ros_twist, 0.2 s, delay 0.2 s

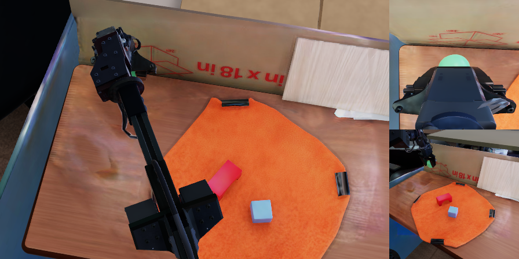R 431 229 83, 28 1 -96, 5 -100 0, 37. Camera -12 39 972, 37 7 -92, 18 -98 0

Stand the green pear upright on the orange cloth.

twist: {linear: {x: 0.002, y: 0.000, z: 0.003}, angular: {x: 0.00, y: 0.00, z: 0.00}}
gripper: {position: 0.031}
